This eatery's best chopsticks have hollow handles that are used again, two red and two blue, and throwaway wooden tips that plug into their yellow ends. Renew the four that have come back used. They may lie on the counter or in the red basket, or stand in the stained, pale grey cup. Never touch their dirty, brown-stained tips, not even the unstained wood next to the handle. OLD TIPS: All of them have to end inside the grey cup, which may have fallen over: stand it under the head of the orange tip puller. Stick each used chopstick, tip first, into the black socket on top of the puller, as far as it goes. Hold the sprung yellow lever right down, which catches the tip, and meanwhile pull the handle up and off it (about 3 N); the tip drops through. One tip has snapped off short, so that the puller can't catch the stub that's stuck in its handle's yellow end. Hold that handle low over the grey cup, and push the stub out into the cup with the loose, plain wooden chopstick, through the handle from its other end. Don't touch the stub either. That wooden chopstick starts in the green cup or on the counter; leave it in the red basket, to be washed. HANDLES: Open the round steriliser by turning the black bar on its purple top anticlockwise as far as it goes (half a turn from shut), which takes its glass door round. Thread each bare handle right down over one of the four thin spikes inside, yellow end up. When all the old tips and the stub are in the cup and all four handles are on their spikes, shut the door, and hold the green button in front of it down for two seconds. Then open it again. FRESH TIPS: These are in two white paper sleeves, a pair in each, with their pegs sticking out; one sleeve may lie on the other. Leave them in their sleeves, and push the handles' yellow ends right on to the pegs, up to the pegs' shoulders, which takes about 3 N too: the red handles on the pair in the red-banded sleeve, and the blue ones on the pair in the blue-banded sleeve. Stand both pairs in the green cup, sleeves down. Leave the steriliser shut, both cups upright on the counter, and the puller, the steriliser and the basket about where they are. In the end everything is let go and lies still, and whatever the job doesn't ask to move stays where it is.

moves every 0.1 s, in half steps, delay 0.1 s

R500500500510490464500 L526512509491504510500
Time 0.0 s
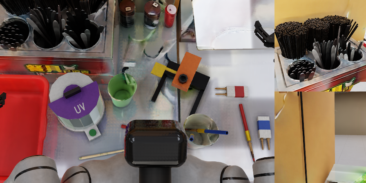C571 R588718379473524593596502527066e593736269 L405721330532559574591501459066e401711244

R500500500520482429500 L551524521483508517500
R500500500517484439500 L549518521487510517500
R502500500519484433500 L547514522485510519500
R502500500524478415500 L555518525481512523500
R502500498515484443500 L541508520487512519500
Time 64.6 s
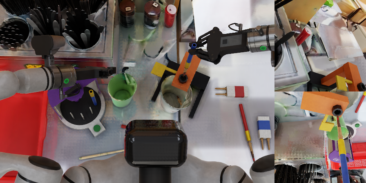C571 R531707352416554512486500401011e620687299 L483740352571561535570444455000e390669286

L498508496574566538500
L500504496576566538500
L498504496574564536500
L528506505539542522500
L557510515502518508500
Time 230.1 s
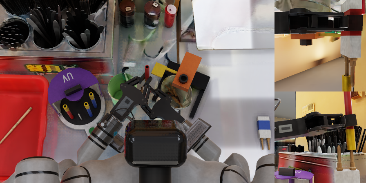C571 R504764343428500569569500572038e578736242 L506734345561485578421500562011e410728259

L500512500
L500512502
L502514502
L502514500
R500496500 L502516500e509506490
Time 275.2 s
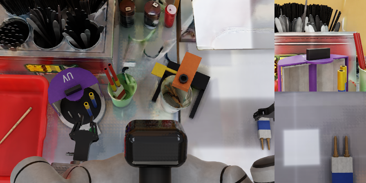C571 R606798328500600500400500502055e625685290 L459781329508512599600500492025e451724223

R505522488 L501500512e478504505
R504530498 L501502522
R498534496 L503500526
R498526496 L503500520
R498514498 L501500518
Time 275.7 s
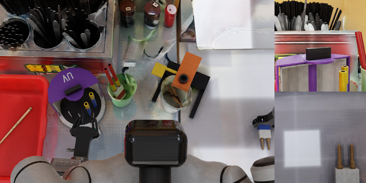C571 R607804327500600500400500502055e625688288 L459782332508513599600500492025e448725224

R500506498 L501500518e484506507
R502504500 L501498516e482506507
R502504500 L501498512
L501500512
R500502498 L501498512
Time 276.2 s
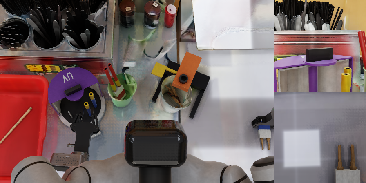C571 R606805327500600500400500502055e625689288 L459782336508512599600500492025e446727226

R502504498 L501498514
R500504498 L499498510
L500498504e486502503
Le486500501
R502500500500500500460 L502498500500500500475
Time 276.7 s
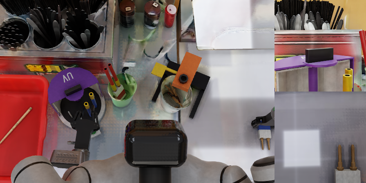C571 R606805327500600500400500502055e625689288 L459782337508513599600500492025e445728227

R502500500500500500460 L502498502500500500475
R500500500500500500460 L502498500500500500485
R500500500500500500463 L502500500500500500489
R500500500500500500463 L502500500500500500489
R500500498500500500463 L502500500500500500489
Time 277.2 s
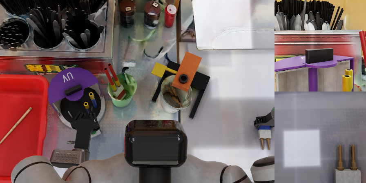C571 R606805327500600500400500502037e625689288 L459782338508513599600500492011e445728227

hold
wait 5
R500470500502502504490
R496440500506502506490
R500424504508504508490
R502454500506504504490
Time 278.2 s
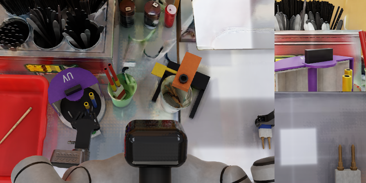C571 R605798326496600502400496503038e626684285 L459782338508513599600500492011e445727227

R488458499509508511490 L500490500e484496497
R464448498515508521490 L500480500e480490491
R472448499513510519490 L498480500
R456454494513512521490 L500462498
R430450494519514527490 L500438496
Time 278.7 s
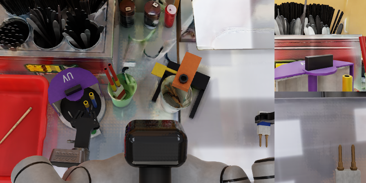C571 R599786326483598513402482508038e628673275 L459778338508512599600500492011e442725225

R454468492501554526490e500486454 L500438496
R492490494479592523490e499498480 L500454494
R500500500475600523490 L500460496
R498500502475598523490 L500458496
R500500502475590521490 L499456474500504498490
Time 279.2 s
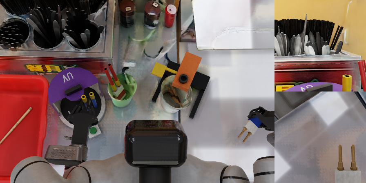C571 R591781325474594520442468575037e628669268 L459763338508512599600500492011e441716217

R500498504477584517490 L500454454500506494490
R500496506485562513490 L500464456500506494490
R500496506485560513490e500506496 L515458475501510490490
R500498504479580517490e502508496 L533446490501514482490
R498500502483560513490 L528456495501510486490e484476491
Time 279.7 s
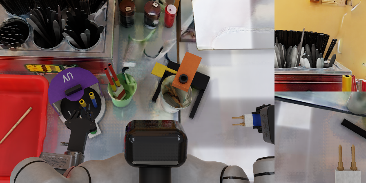C571 R591781326474594521503479598037e628668269 L462752331514510598599492486011e437708213

R470486498499526516490 L534466508501510486490e492492500
R444474497511512523490 L543464520501512482490
R446474493511510521490 L541464522503512484490
R448476493511510521490 L539468520501512484490
R438472497513510525490 L545464522501514480490
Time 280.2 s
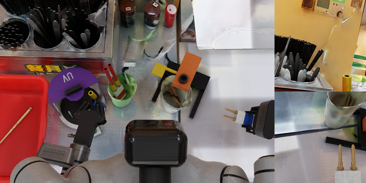C571 R582776325464589528527481594037e627668263 L471743334525507597595478477011e432707214

R446478497509510522490 L539468520503512484490
R446478497509510522490 L520486509490504457490
R436474501513510525490 L506494502478498427490
R442480497509510522490 L500498500479498435490
R442480501509510524490e487552449 L500496500481498437490
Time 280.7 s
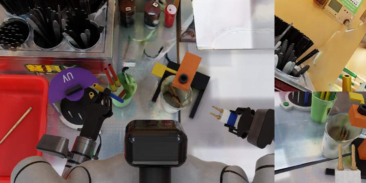C571 R567770324450577539538479590038e626674252 L477738337531504595578441477011e427710217

R434476503511510527490e481564443 L500496500476498425490e486502507
R438480499509508524490 L500498500479498435490e490500505
R438480501509506524490 L500500500479498437490
R432478504511508529490 L500498500476498423490
R438482503509506526490 L500498500481498435490
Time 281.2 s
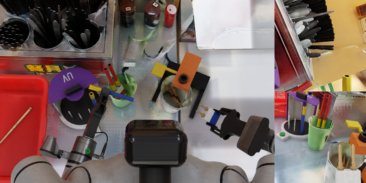C571 R550765324437560550549481585038e620688240 L477738337531504595519402498011e422711220

R438484505507506526490 L500496502481498435490
R431484508509508528490 L500500500474498423490
R440486507507506526490 L500498500479498437490e486500509
R441490513507508526490 L498498500481498437490e488500509
R435494519509508528490 L498498502476498423490
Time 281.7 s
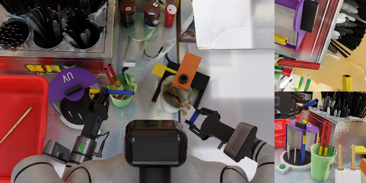C571 R537762325429544555556486582038e611703233 L477738337531504595464408515011e417712225

R441492515507506526490 L500498502479498437490
R445498523509508526490e428570490 L500496500481498439490
R436504529511508527490e414578496 L498496500478498427490
R438502529509508526490 L498498502481498437490e489500509
R442498535509506526490 L520484509492506462490e504508502
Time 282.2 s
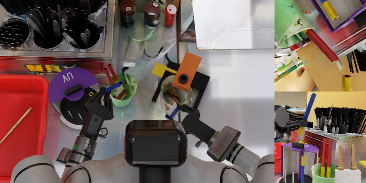C571 R521764330425522562563493578038e593721231 L477738337531503595414458530011e413713230

R442504541509508526490 L541470516499512478490
R436500545511508527490 L549460521503512480490
R435496549511508523490 L553458521503514478490
R439492555511506519490 L557456521503516476490
R454490546509504514490 L547462516503514480490
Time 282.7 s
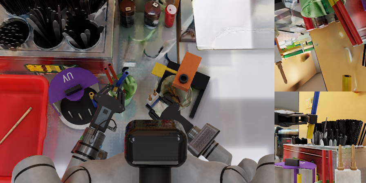C571 R508766339427506568568499574038e578733237 L488731341541497591412473538011e414718233

R477488525506502508490 L547462514501514480490
R493492510e519502511 L553460517499518478490e517530523
R500496504e530500510 L549462515499516482490e519528521
L549480515499518484490
L549492515495520482490
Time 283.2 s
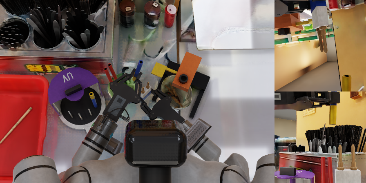C571 R504765343427500569569500573038e576736242 L500723344552490585415489551011e416724240

L541496512497516486490e500522544
Re520498507 L522508505498510492490
Re522498507 L508520502500506498490
L502522500
L502518500500502498490
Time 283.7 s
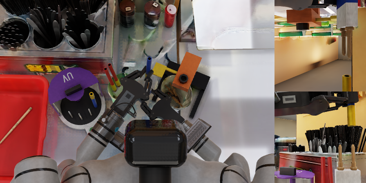C571 R504765343427500569569500573038e578736243 L507725346559488580420498559011e413728250

L500514500
L500510502
Re518498507 L500510502500502500490
Re520498507 L502510500
L500508500
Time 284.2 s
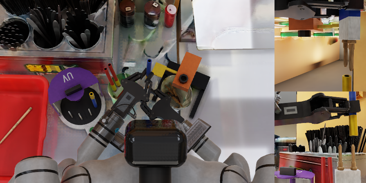C571 R503765343427500569569500573038e580736244 L507729346560488579420499561011e412728254

L500508500500502500490
hold
hold
hold
hold
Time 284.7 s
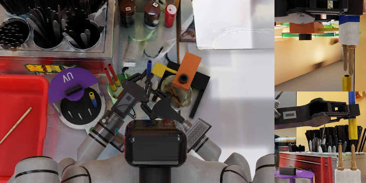C571 R504765343427500569569500573038e581736244 L507730346561488578421499561011e411728255

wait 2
L500502498
L502506494
L502506494
L500506498
L500506500
L502506500
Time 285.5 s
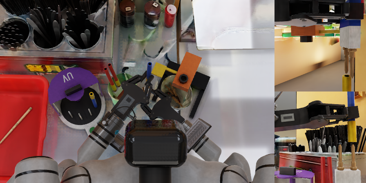C571 R504765343427500569569500573038e581736244 L507732345561488578421499561011e411728256

L502504500
L500504500
L500506500
L500508502
L502510502e506504494
